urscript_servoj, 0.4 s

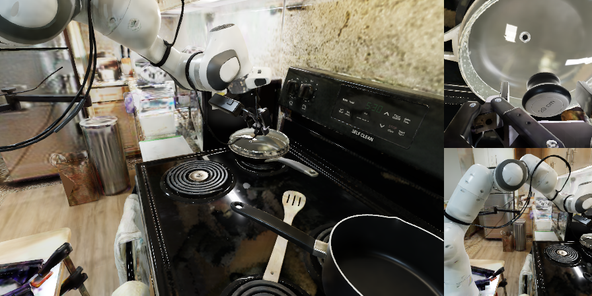R joints 25 35 -4 -86 -4 146 16, 761 286 166, 41 7 -91, -18 98 0, 74. Camera 353 -383 477, 34 83 -44, 93 -38 0
servoj([0.4346, 0.6090, -0.0728, -1.5059, -0.0721, 2.5557, 0.2788])
rq_move(39)

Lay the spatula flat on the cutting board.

servoj([0.4347, 0.6154, -0.0729, -1.4951, -0.0710, 2.5535, 0.2781])
rq_move(42)
